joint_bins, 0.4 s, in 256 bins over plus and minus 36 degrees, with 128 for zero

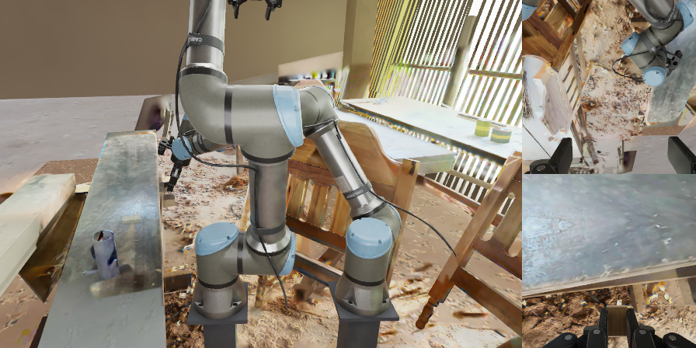R joints -31 -125 -76 -50 100 -34, 481 430 592, 3 39 -92, 100 7 6, 19. L joints -94 -71 -49 -111 102 167, 293 107 1198, 59 18 -78, -25 97 4, 88. Camera -853 108 1151, 93 -2 -36, -3 -100 0

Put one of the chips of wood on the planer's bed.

136 105 192 90 124 135 1 128 128 128 128 128 128 255
